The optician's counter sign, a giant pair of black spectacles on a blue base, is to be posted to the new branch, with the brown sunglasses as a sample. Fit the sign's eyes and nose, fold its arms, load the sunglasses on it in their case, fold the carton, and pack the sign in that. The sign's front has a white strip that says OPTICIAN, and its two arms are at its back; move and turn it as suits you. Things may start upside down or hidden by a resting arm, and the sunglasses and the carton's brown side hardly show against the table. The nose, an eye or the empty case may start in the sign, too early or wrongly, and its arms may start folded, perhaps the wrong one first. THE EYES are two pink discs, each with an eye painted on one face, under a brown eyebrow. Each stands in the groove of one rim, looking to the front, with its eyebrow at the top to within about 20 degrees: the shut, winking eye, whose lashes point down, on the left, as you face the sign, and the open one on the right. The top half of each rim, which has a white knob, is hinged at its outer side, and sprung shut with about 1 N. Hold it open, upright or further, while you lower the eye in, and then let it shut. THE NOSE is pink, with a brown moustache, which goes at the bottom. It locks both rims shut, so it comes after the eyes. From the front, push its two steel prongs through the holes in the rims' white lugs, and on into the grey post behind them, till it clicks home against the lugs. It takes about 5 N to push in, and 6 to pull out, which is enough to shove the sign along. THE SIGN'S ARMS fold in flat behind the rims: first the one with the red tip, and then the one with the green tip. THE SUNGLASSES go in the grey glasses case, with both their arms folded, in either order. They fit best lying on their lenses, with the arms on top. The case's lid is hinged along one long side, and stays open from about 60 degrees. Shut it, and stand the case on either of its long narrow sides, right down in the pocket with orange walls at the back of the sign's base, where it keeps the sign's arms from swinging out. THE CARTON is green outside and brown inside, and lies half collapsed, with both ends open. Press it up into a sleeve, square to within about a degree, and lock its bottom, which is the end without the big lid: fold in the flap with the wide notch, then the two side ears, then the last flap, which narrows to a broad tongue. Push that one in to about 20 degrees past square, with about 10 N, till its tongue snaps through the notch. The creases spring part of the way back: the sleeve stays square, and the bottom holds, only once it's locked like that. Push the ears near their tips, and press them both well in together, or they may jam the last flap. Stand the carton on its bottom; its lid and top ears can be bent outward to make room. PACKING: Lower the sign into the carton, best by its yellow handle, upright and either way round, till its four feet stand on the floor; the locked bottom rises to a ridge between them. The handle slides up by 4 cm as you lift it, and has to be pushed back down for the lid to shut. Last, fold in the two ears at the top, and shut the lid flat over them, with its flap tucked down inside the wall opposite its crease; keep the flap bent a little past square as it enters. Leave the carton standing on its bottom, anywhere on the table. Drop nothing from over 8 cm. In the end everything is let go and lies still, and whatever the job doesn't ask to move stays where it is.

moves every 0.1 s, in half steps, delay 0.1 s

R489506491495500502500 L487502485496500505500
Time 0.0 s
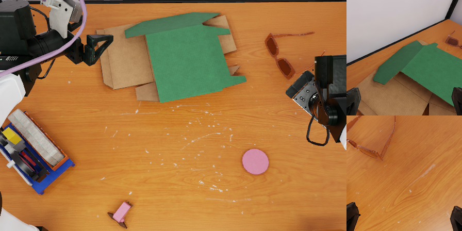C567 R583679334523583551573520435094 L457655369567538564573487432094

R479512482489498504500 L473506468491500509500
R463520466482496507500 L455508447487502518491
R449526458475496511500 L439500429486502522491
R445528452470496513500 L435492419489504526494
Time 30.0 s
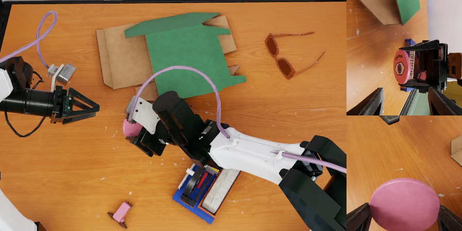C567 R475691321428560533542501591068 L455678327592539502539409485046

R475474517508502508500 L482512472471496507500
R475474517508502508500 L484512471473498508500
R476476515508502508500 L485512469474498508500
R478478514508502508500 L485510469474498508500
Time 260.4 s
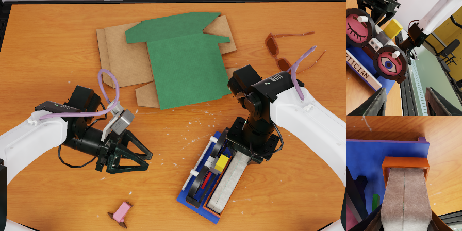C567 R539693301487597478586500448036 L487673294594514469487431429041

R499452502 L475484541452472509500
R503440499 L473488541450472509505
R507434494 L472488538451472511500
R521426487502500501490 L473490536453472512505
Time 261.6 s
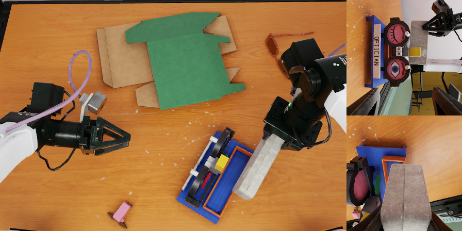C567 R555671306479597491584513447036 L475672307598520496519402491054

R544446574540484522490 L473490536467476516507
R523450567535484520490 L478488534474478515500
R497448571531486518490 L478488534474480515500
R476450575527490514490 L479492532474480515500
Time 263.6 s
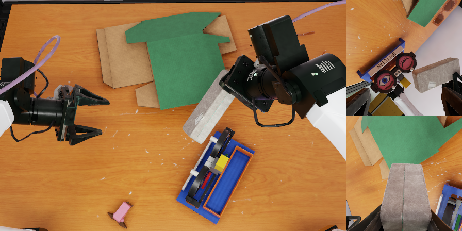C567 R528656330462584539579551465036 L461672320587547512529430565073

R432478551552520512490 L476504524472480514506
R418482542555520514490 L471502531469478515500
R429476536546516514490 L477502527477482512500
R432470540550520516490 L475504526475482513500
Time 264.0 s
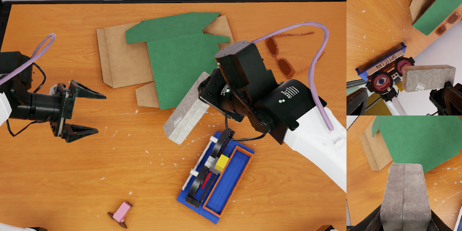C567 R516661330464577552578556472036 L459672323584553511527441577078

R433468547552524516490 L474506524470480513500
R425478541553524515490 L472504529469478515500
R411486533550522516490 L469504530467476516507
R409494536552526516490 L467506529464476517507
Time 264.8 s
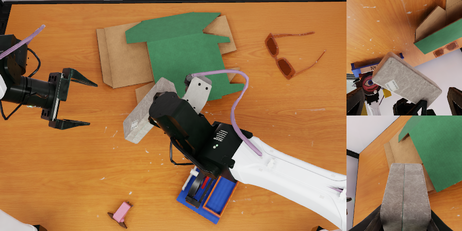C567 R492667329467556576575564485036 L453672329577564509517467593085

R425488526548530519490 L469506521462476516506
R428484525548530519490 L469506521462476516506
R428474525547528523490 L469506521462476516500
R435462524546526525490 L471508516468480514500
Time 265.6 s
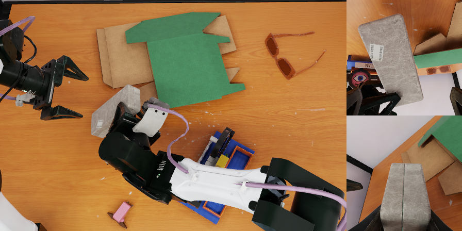C567 R472675329475532591572570495036 L448672333570571502504493600090

R479460517524516515490 L484504511490492509500
R483466514522516514490 L485506509490494507500
R485470513520514515490 L487506510492494508500
R485476513520514513490 L488506508495494507500
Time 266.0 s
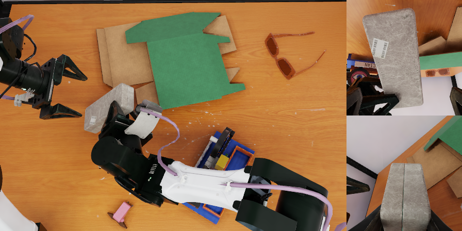C567 R468674329478526594570571497036 L447672333569572501502497600090

R489476510517512512490 L488504508497494507500
R493474512516510514490 L488504508498496505500
R495472511514510513490 L488504508498496505500
R497470512513510515490 L488502508498496505500
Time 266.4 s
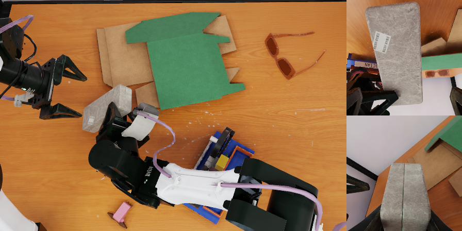C567 R467676329479523595570571498036 L447673333569572500501498600090

R497474512512510512490 L490502509498496505500
R498474510512508512490 L490504509498496505500
R498474510510508511490 L490502509498496505500
R498474510510508511490 L490502509498496505500
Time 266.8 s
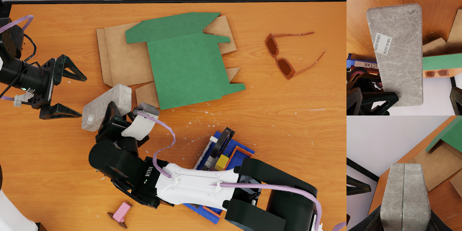C567 R467675329479523595570572498036 L447673333569572501501498600090

R498474510510508511490 L490502509498496505500
R498474510510508511490 L490502509498496505500
R498474510510508511490 L490502509498496505500
R498474510510508511490 L490504507498496505500
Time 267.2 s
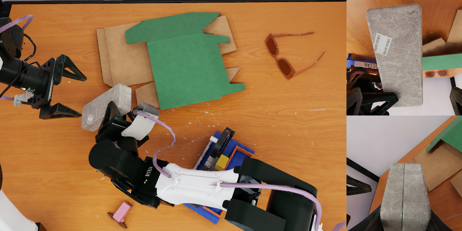C567 R467675329479522595570572499036 L447672333569572501501498600090

R498474510510508511490 L492504503
R498476510510508511490 L496504500
R497480507509506510490
R498484504506504507490
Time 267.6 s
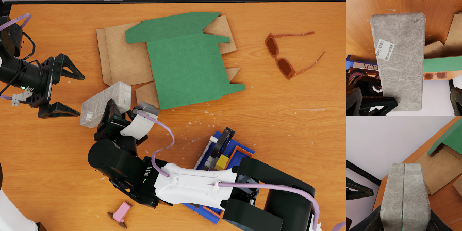C567 R467674330481519596568573499036 L446673334568574501500499600090

R499488502504502506490
R497490501
R497490501
R497492501
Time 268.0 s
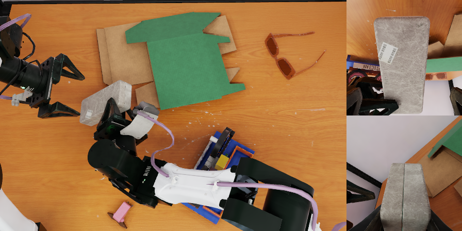C567 R467673330482518597567574499036 L446673334567574501500499600090

R497492501
R497492501
R497492501
R497492501
R497494501
R497496501
hold
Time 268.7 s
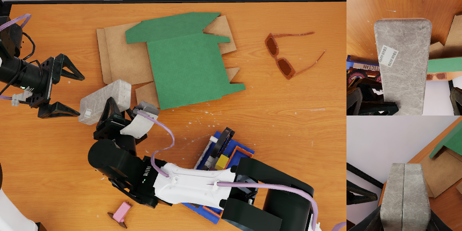C567 R467672331482517597566575499036 L446673334567574501499499600090

hold
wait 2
L511510500
L521518498
L536532498
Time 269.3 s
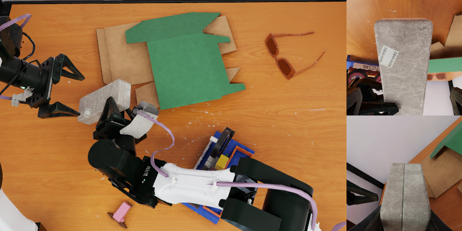C567 R467672331482517597566575500036 L446673334567574501499499600090

L544542495501502503500
L548540495
L532522501507502503500
L524516504508500501500
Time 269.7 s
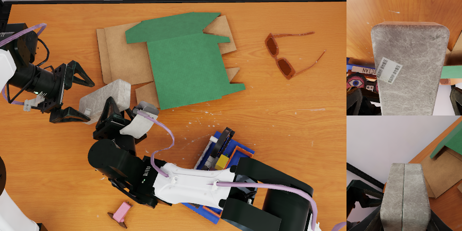C567 R467672331482517597566575500036 L451680333567574498500503600090

L520510504509498500500
L522512501508500501500
L523510497506500501500
L522504499509502500500
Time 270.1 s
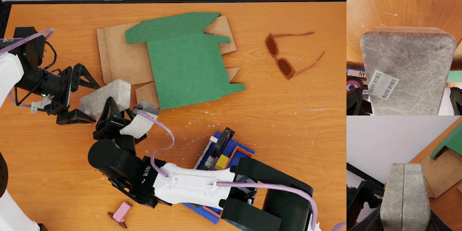C567 R467672331482517597566575500036 L452683333566575499498503600090

L521504498509502500500
L519504497509502500500
L521504498507502499500
L517500497507502499500
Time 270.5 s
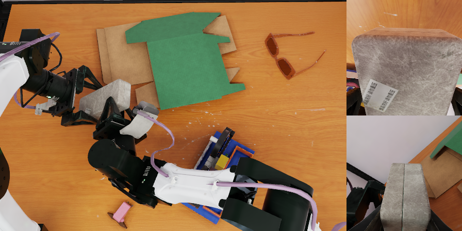C567 R467672331482517597566575500036 L454685333566575499498503600090

L512496497507502499500
L511494496507502499500
L510494493506502501500
L510494493506502501500
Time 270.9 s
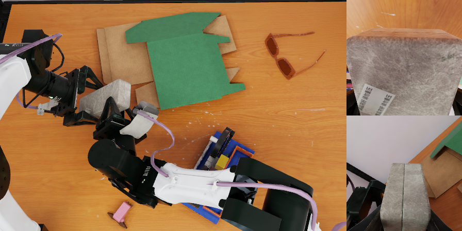C567 R467672331482517597566575500036 L455686334566575499498502600090

L510494493506502501500
L510492493507502499500
L510492493507502499500
L510492493507502499500
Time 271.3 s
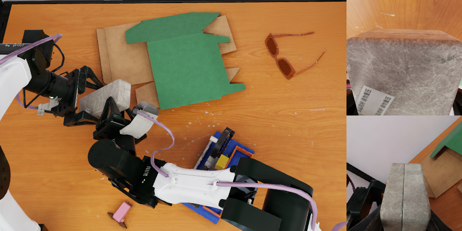C567 R467672331482517597566575500036 L455686334566575500498502600090

L510490493507502499500
L510488493507504499500
L510488493507504499500
L510488493507504499500
L510488493507504499500
L510488493507504499500
L509488495507504499500
L509488495507504499500
L509488495507504499500
L509488495507504499500
L509488495507504499500
L509488495507504499500
L509488495507504499500
L509490495507502499500
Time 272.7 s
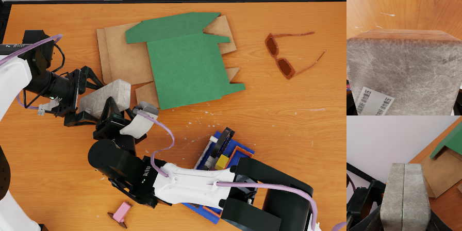C567 R466672331482517597566575500036 L456686334566575500498502600090

L503494497
hold
hold
hold
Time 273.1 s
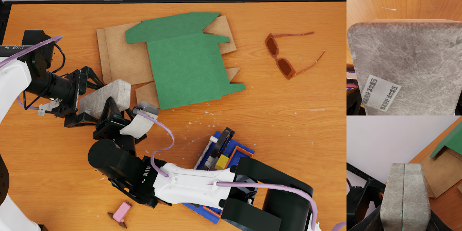C567 R466672331482517597566575500036 L456684333566575501499500600090

hold
L500504500498500499460
L500504500498500499460
L500502500498500499460
L501502498498500499460
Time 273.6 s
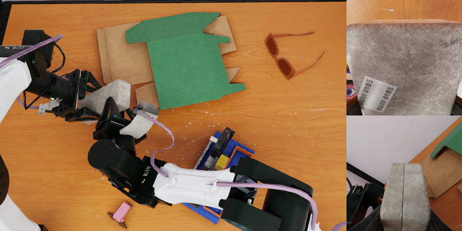C567 R466672331481517597566575500036 L456684333566575502499499600065

L501502498498500499460
L501502498498500499460
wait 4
R500500500500500500520
R500500500500500500520
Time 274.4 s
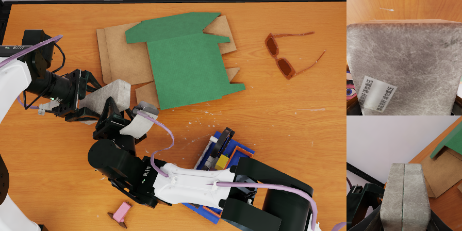C567 R466672331481517597566575500036 L456684333566575502499499600065

R500500500500500500519
hold
R503506499
R503506499
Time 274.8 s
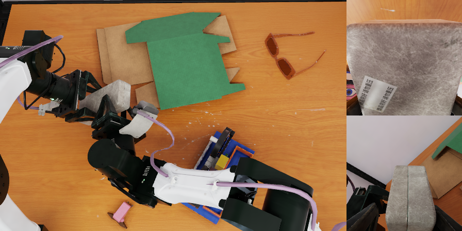C567 R466671331481516597565576500054 L456685333566575501499499600065

R503506499
R505504489
R507504479
R509502465
R512500457
R518500455
R521494461
R525490469
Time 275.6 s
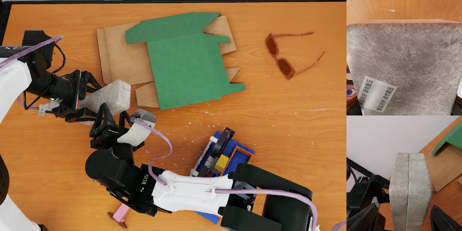C567 R465672326480516597566575501054 L456685333566575501499499600065

R523492477
R523496477
R521498477
R522498475
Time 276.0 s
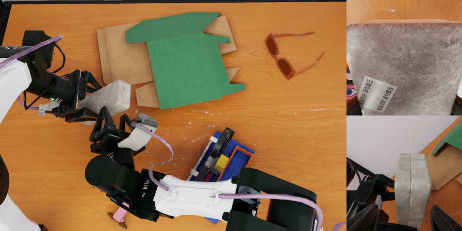C567 R466671323480515597565576501054 L456685333566575501499499600065

R521496477
R521498481
R521498487
R520500489
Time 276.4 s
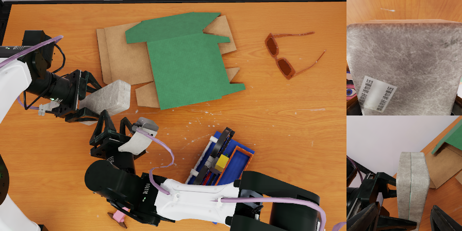C567 R466670321480515597565576501054 L456685333566575501499499600065

R517502490
R517502490
R517502490
R517502490
R517502490
R517500490
R515500491
